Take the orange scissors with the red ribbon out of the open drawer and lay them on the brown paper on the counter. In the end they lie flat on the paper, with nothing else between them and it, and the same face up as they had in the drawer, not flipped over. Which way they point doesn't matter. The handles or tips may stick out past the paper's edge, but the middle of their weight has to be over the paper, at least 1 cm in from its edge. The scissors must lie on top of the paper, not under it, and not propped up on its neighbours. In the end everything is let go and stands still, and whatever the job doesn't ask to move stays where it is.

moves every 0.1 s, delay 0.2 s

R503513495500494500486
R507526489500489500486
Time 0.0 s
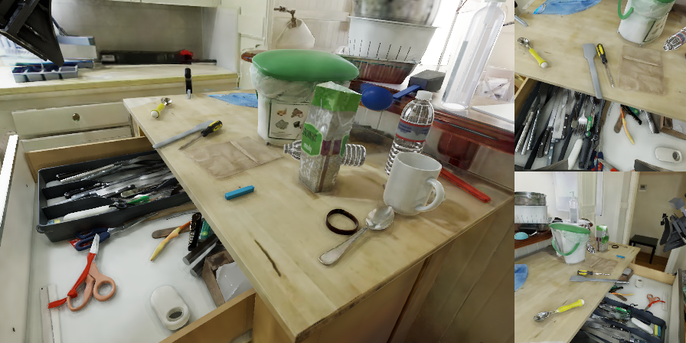C529 R412527388550565557576500435069

R508540484499484501495
R507551482497480502507
R503545489497479502500
R502543492498477501500
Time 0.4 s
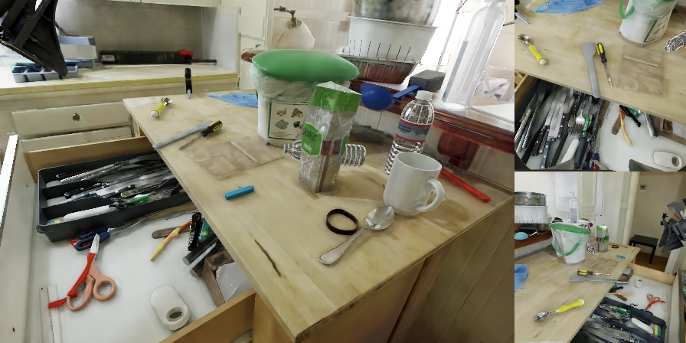C529 R416536382544566561581500442061

R503543492499476500500
R504547491499478501500
R502552489498477503500
R501553489498476503500
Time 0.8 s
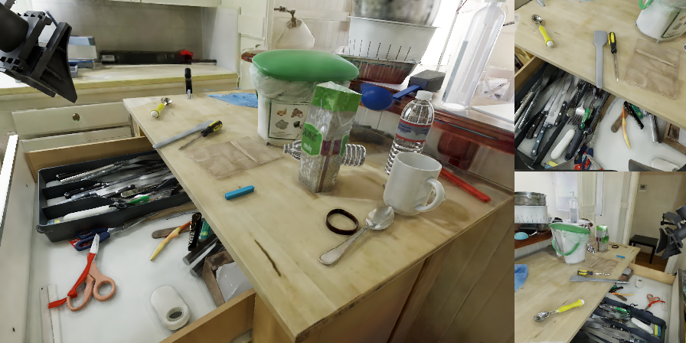C529 R419545378533566568590499457061

R501548490499477502500
R499551489499477502500
R497551489500477502500
R496549489500479502500
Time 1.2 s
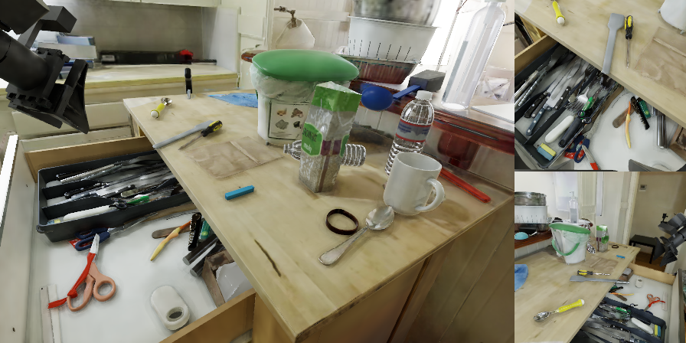C529 R423557374519567572597500475061

R495551489500478502500
R494552489500478502500
R492550489500479502500
R491549488499479503500
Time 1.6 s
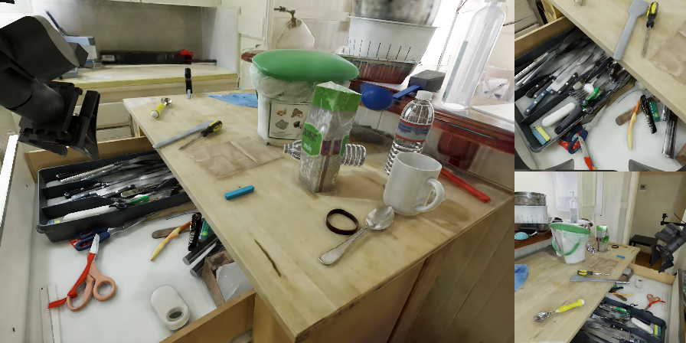C529 R425571371505568574600500493061

R490548489500479503500
R489544490500480503500
R490543490500480503500
R491543491500479502500
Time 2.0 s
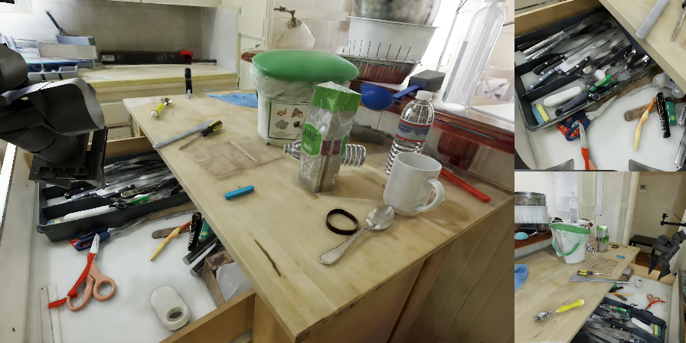C529 R425583368493569572600501509061

R491540492500481503500
R487543491500481504500
R485542491500481504500
R486542491500482504500
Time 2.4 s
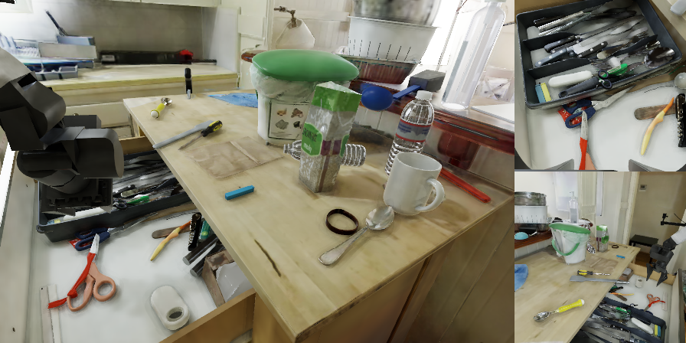C529 R427597367478569569596500530061

R486529491500487504500
R485525491499491504500
R485523491498494504500
R486526491498495505500
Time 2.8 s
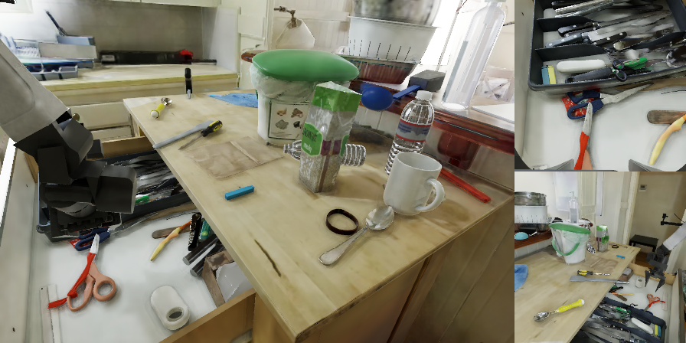C529 R426605366471568567591499541061

R486526491497496505500
R489523491497496504500
R492520492498497502500
R493519492498497502500
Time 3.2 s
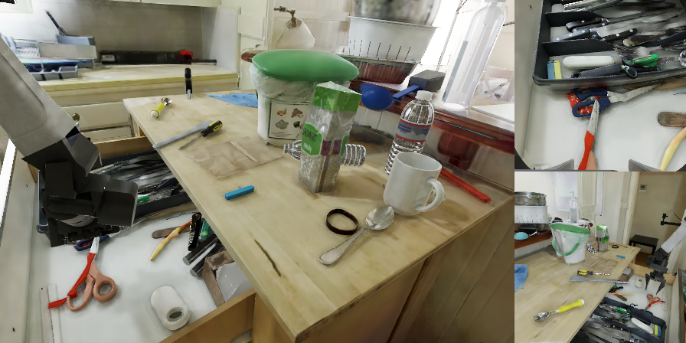C529 R424610366467567566590501544061

R492519492498498502500
R492519492497498503500
R493518492497498502500
R493515492497498502500
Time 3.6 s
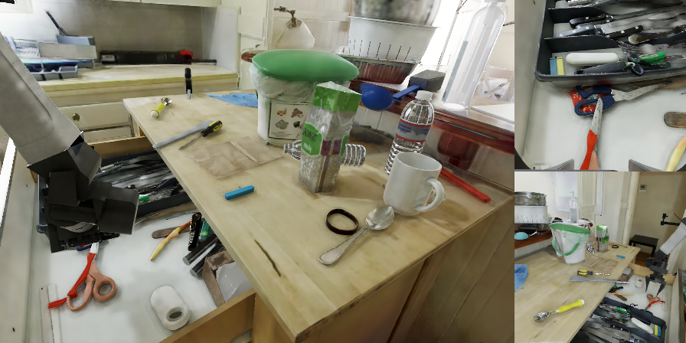C529 R424613365465567565589501546061

R493513493498499502500
R493511493498499502500
R493511493498499503500
R492511493498499503500
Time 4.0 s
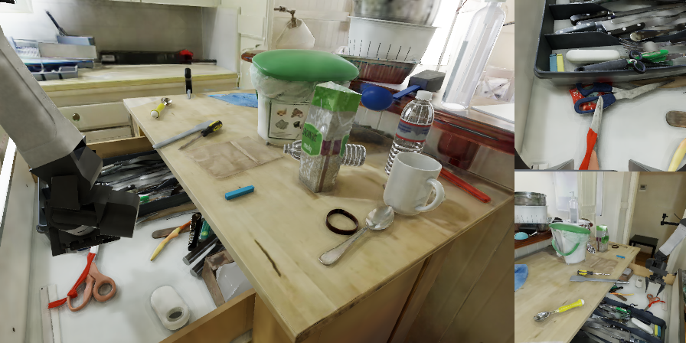C529 R424614365465567565589501546061

R492511493497499503500
R492509493498500503500
R494505495
R495503497
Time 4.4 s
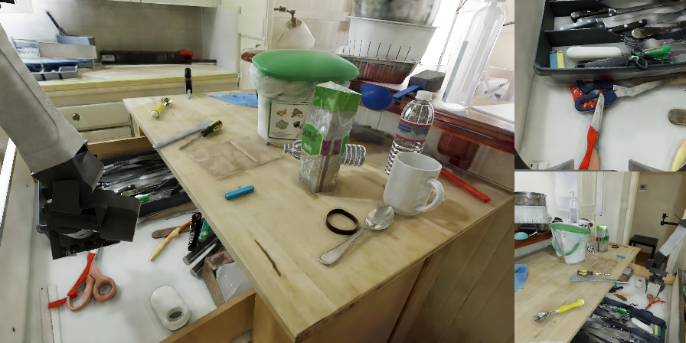C529 R423616364465568564588502547061

R496502499
R495501500
R496501500
R496500500
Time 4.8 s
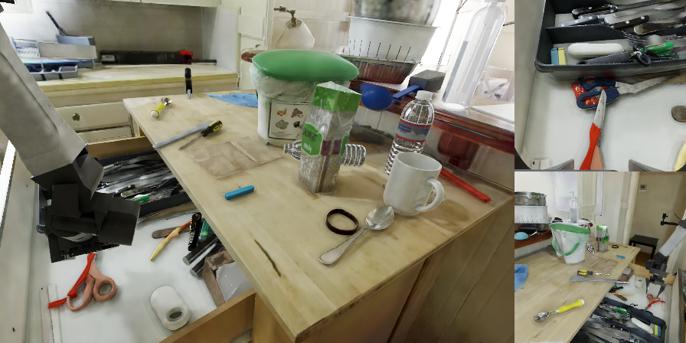C529 R423616363464568564588502547061

R496500500
R496500500
R497500500
R497500500
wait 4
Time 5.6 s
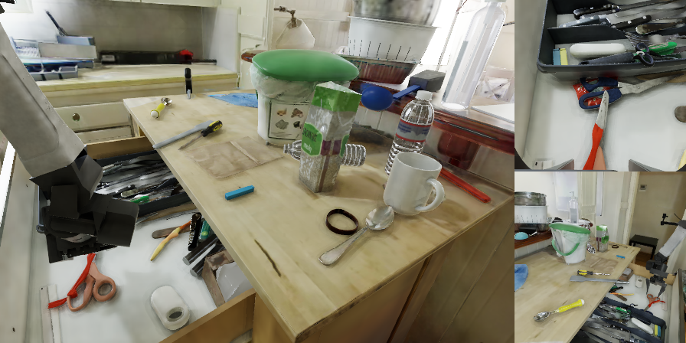C529 R422617363464568564588503547061

hold
R500502503
R499504505
R499505505500501500500
R500506506
R500507508500502499500
R501507508
R502507508
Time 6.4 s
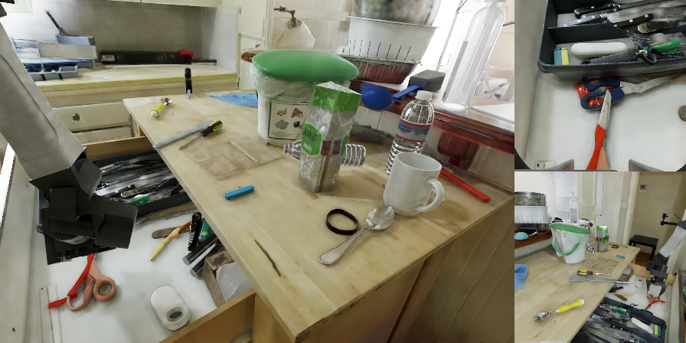C529 R421618364464568564589504546061

R503508508500503499500
R504507508501503499500
R503508507501503499500
R503509507501503499500
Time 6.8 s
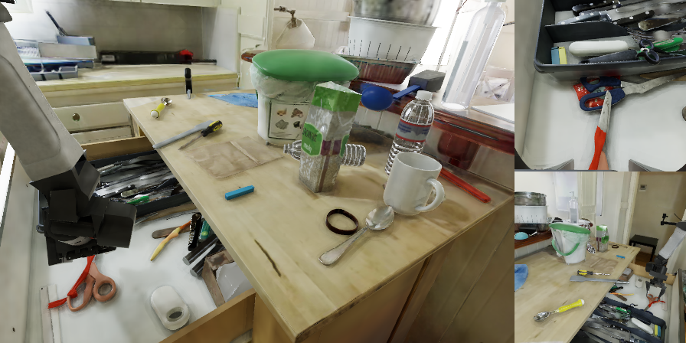C529 R421620365464569564589505545061

R503508506501503499500
R504508507
R505508506
R504507506
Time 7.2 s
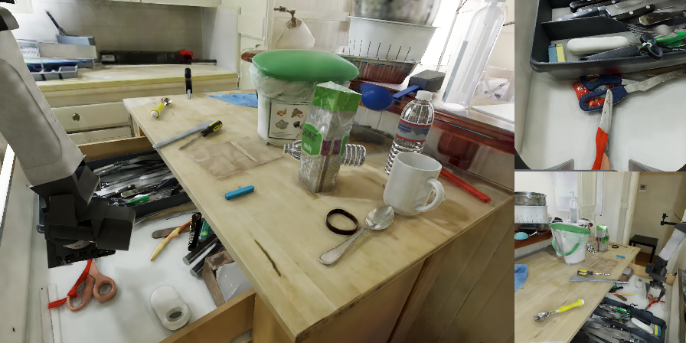C529 R420623365465569564590505543061

R504507506
R505507506
R505506506
R505507506
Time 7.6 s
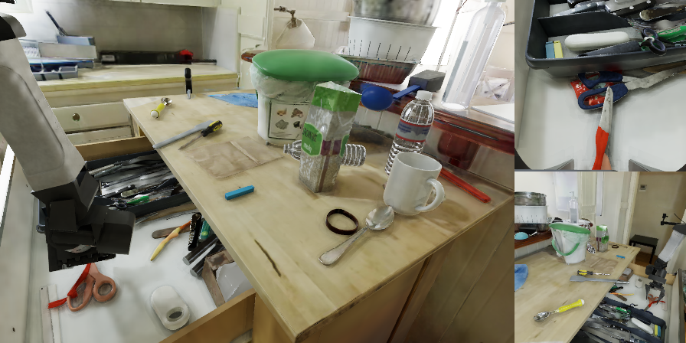C529 R420625365465569564590506543061

R506507506
R506506506
R505505505502500498500
R504504504502500497500
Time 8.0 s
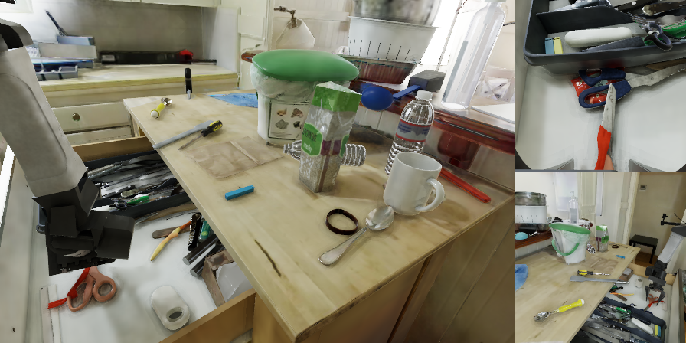C529 R419628364465569564590506543061

R503504504502500497500
R504503504502501498500
R503502504
R505501504
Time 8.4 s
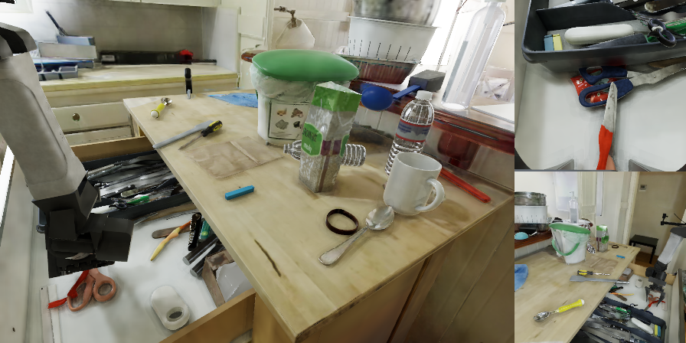C529 R418629364465569564590506543061

R505500504
R505500504
R505500504
R504500504
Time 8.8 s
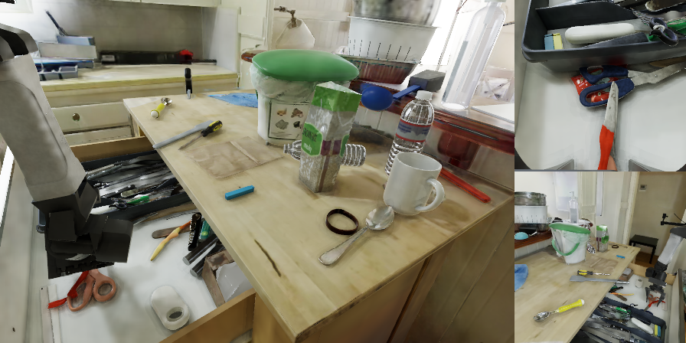C529 R419629364465569564590506543061

R503499504
R502499503
R501499502
R501499502
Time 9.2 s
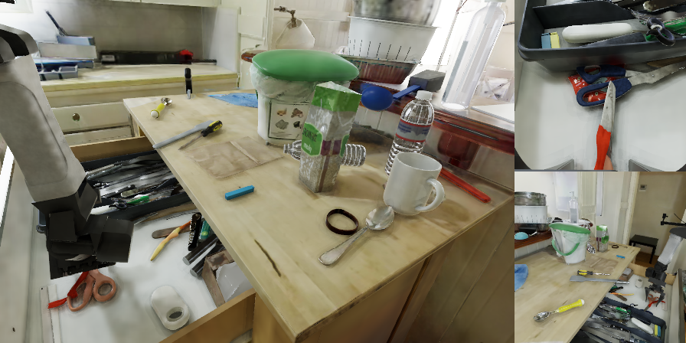C529 R419629365467569565590504543061

hold
hold
R500500501500499500460
R500500500500499499460
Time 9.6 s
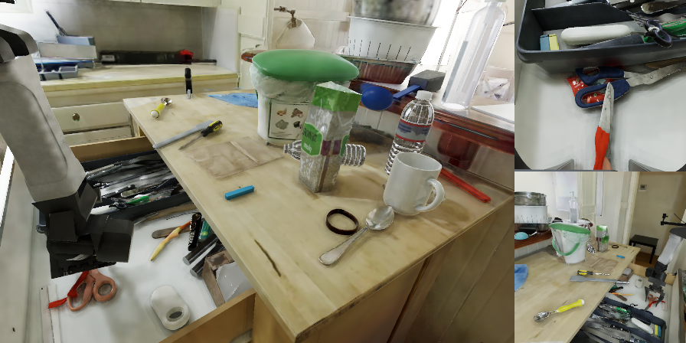C529 R419629365467568565591504542061

R501500500500499499460
R501500500500499499475
R500500500500499499482
R501500500500500500482
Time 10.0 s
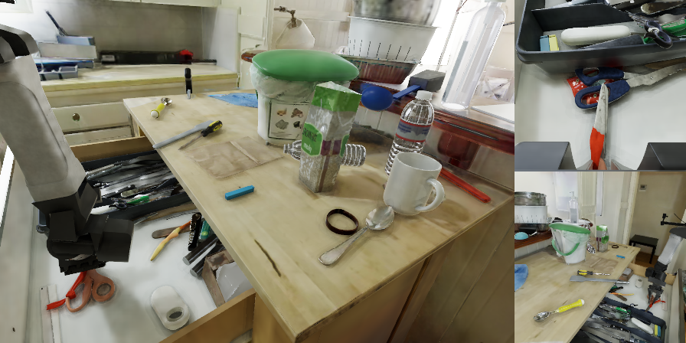C529 R419629365467568565591504542018

R500500499499500500483
hold
R501500500
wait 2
R502490500
R503481501
R505466502
R507450503
R509435503500502499490
R507429503499504501490
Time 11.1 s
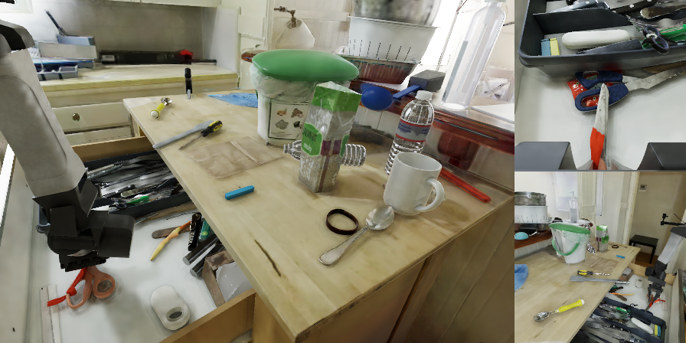C529 R422621367468568566590501543018

R504429504499512504490
R503431506498519505490
R505432507499525506490
R503434507499528507490
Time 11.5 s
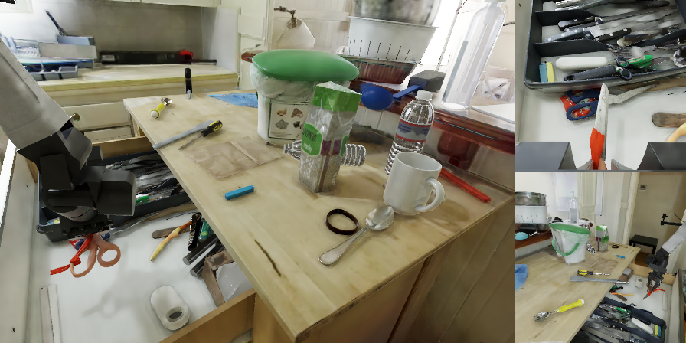C529 R427603369476570567593498536018

R503438508500530508490
R506440508500530508490
R514444511499531506490
R523446513498531504490
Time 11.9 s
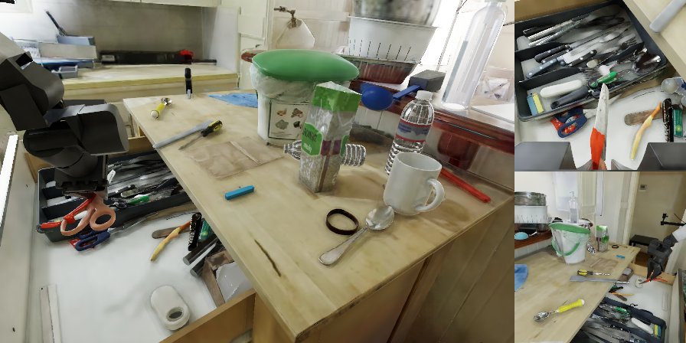C529 R430583372491569572599500512018

R537449519498532502490
R548449524499533499490
R551458524500531498490
R549469522500530498490
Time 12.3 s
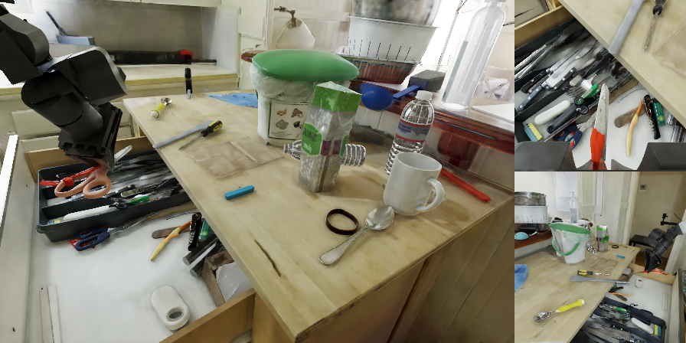C529 R438568380510571570598505482018

R542482517499526500490
R541494516499525502490
R542497517499525501490
R542496517499524499490
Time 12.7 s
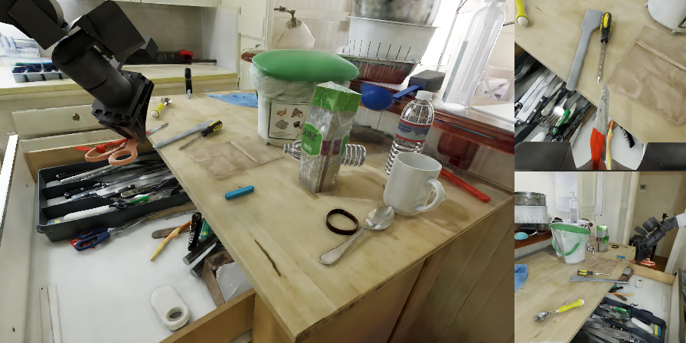C529 R448562387523571566593504463018

R543494518500524498490
R545493519500524498490
R544494518500523498490
R544496518500523498490
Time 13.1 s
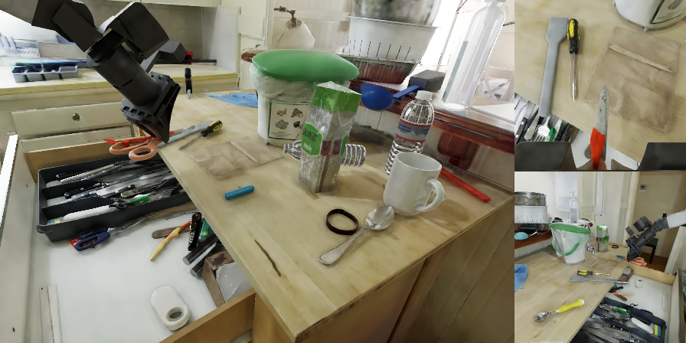C529 R460563396536573558583504444018

R542498517500524498490
R539500515499523499490
R537505514499522500490
R535510513498521501490
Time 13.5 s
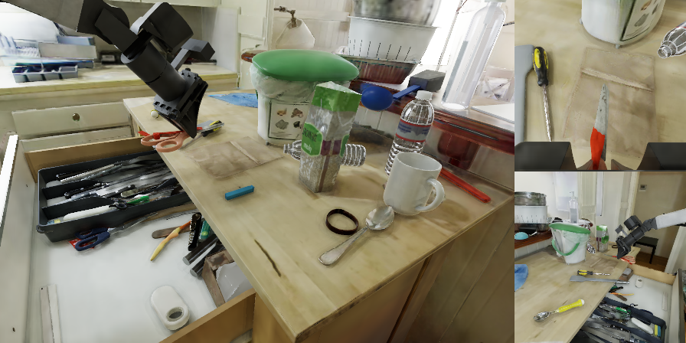C529 R472563403548571552572502431018

R531514510498520502490
R524519505497515503490
R516520501497511504490
R512518498497507504490
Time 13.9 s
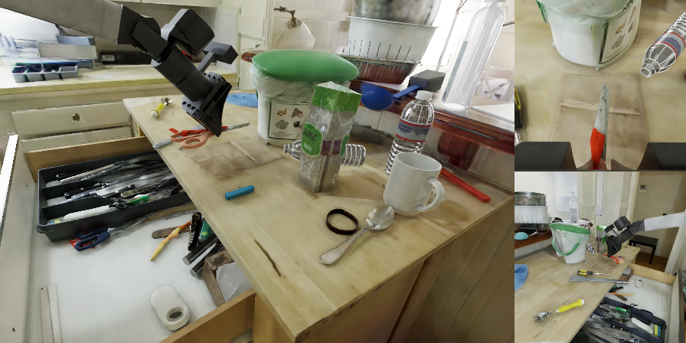C529 R483567411557570544561501420018

R510514497498505503490
R508511497498504502490
R507508497498504502490
R507507497498503502490
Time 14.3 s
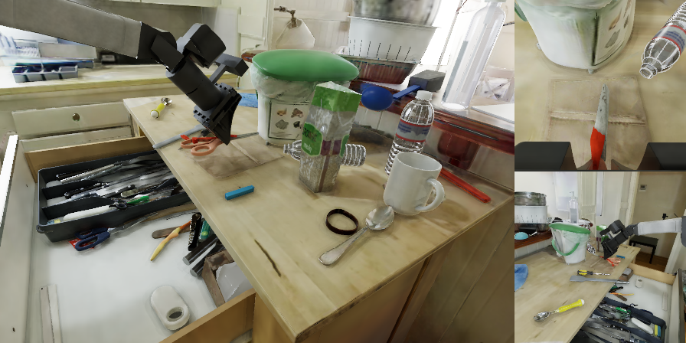C529 R487572413557571542558502418018

R506507497498503502490
R504508496498503502490
R504510496498503502490
R502508495498503502490
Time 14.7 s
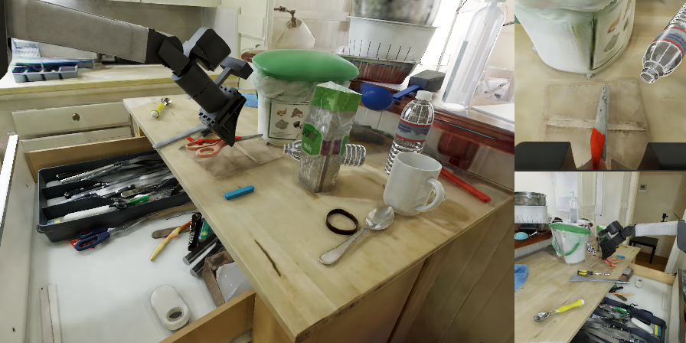C529 R489573414557571541557502418018

R501506495498502502490
R500503494498502502490
R501501495499502502490
R501501495499502501490
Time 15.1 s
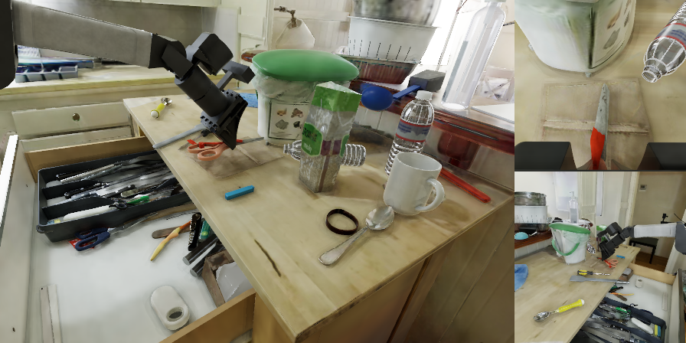C529 R490575414557571541557502418018

R500502494499502502490
R499504494498502502490
R500503495
R501502496
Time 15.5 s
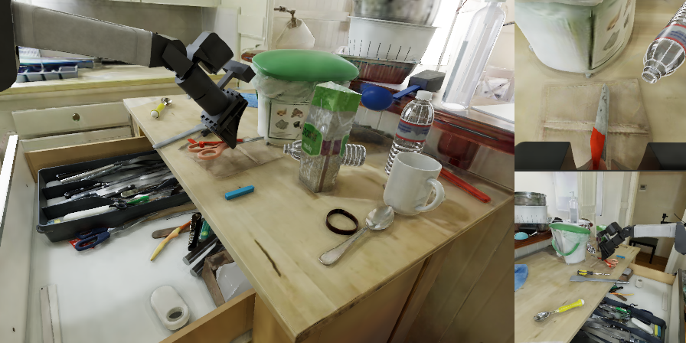C529 R489575414557572540557502418018

R501500497
hold
hold
hold
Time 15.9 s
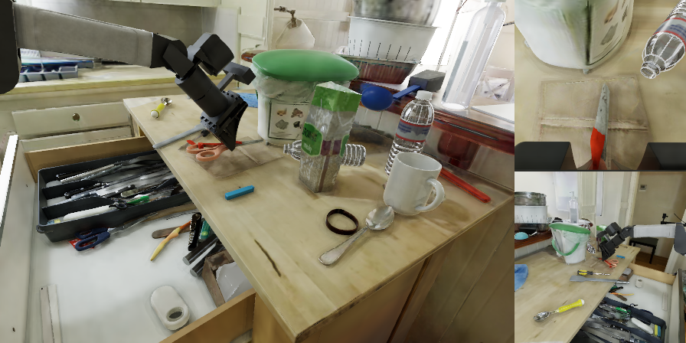C529 R489575413556573539556501417018

R501501500
R500503500
R500506501
R500508501
R500510500
R501512500
R502511501
R504508503502500498490
R504508503502500497490
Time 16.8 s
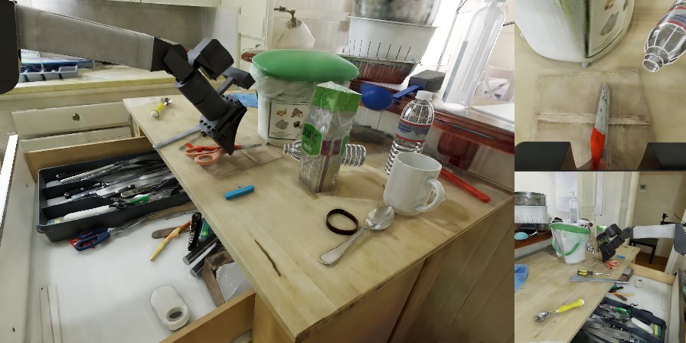C529 R488578413555574538556501417018

R503509503502500498490
R503509503502500498490
R500500500500500500490
R500500500
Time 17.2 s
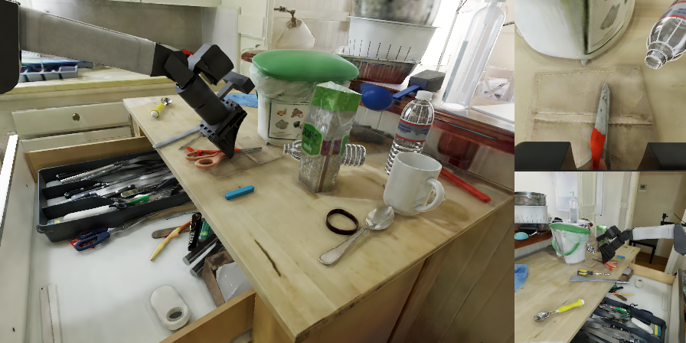C529 R489580413556574538556501417018

hold
hold
R500500500500500500540
R500499500500500500540
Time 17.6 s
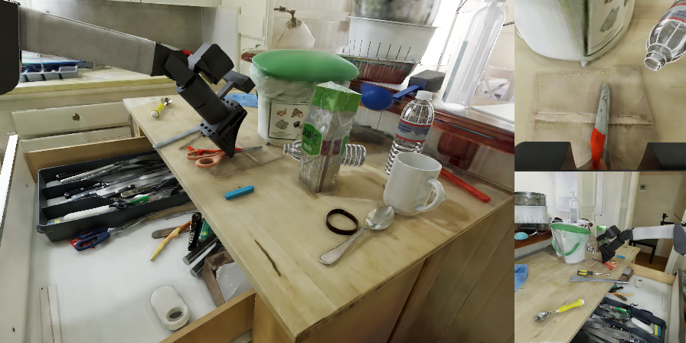C529 R489580413555574538555501417020

R500499500500500500539
R500499500500500500517
hold
hold
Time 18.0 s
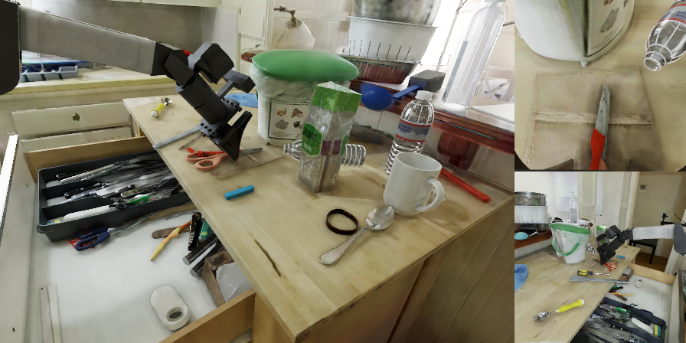C529 R489579413556574538555501417062

R499492500501500499500
R500484500
R500472500502500497500
R500459500503500496500
R496445498505500494500
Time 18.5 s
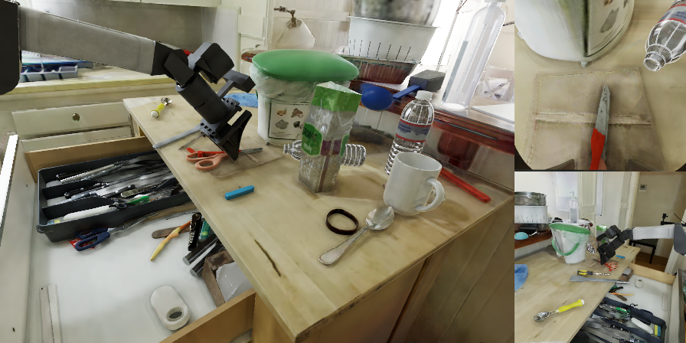C529 R489579413555574538555501417060

R493429497506500492500
R483421491506500491500
R475423485506500492500
R475442484505500494500
